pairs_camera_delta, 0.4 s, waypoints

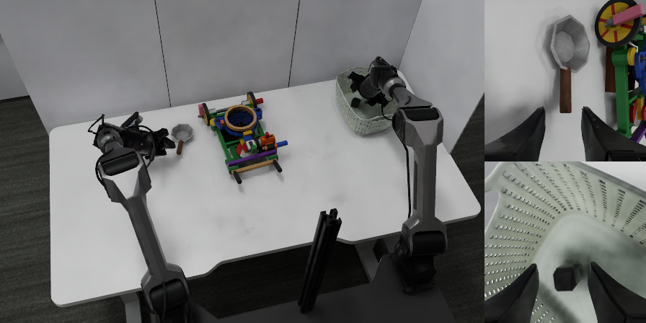R 383 -214 1600, -4 10 99, 75 66 -4, 45. L -222 -41 1476, 60 11 80, 72 -50 -47, 32. Camera 1231, 0 -58 -81

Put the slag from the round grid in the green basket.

R: position x=+1 y=-6 z=-51 rotation rx=+0.1 ry=+0.0 rz=-0.3 grip=+1 | L: position x=+0 y=+0 z=+0 grip=+1
